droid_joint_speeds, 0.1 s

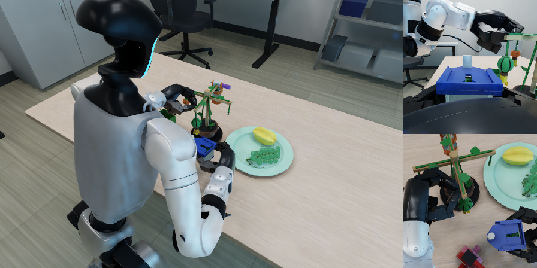R joints 3 -37 14 -22 19 3 0, 191 -58 118, -4 100 3, 100 3 2, 47, tips -36 55 134, -38 110 127, -59 42 53. L joints -22 4 -22 -47 43 71 -7, 273 54 179, 36 -87 -34, 93 34 11, 0, tips 22 82 114, 22 89 117, 54 44 49. Camera -220 -413 694, 55 48 -68, 66 -75 0

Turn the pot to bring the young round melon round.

[0.00, 0.00, 0.00, 0.00, 0.00, 0.00, 0.00, 1.00, 0.000, 0.000, 0.000, 0.000, 0.000, 0.000, 0.000, 0.000, 0.000, -0.02, 0.10, 0.04, -0.13, 0.02, 0.12, -0.15, 1.00, 0.000, 0.000, 0.000, 0.000, 0.000, 0.000, 0.000, 0.000, 0.000]
